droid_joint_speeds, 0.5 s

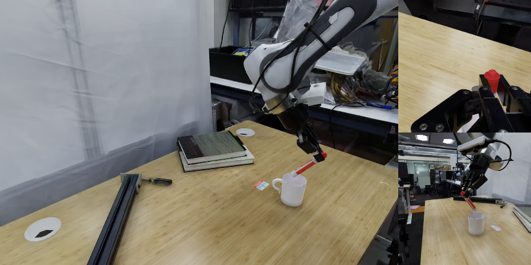R joints -2 21 -3 -114 -10 100 -13, 429 -89 188, -60 -14 -78, -21 98 -2, 16. Camera 285 643 573, 56 -71 -42, -79 -62 -1

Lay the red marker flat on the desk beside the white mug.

[0.01, -0.33, 0.05, -0.69, 0.11, 0.88, 0.05, 1.00]
